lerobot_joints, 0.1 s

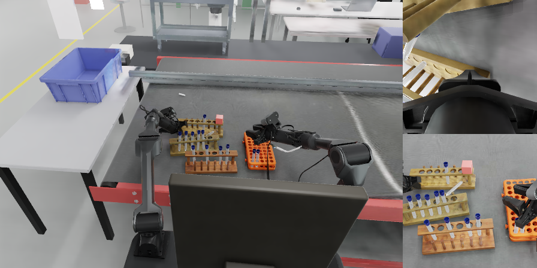R joints 10 83 -46 -71 -35 54, 378 -105 202, 66 69 -30, -73 69 0, 31. L joints 5 145 -126 -41 56 27, 593 218 28, 41 -52 -75, 22 85 -47, 0. Camera -548 135 927, 78 -2 -63, -2 -100 0
{"right_j1.pos": 10.3, "right_j2.pos": 83.3, "right_j3.pos": -46.4, "right_j4.pos": -71.4, "right_j5.pos": -35.4, "right_j6.pos": 54.4, "right_grip.pos": 38, "left_j1.pos": 5.1, "left_j2.pos": 145.0, "left_j3.pos": -126.3, "left_j4.pos": -40.8, "left_j5.pos": 56.3, "left_j6.pos": 27.5, "left_grip.pos": 0}

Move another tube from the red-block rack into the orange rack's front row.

{"right_j1.pos": 10.3, "right_j2.pos": 83.3, "right_j3.pos": -46.4, "right_j4.pos": -71.4, "right_j5.pos": -35.4, "right_j6.pos": 54.4, "right_grip.pos": 39, "left_j1.pos": 5.5, "left_j2.pos": 146.0, "left_j3.pos": -129.0, "left_j4.pos": -41.1, "left_j5.pos": 57.2, "left_j6.pos": 27.3, "left_grip.pos": 0}
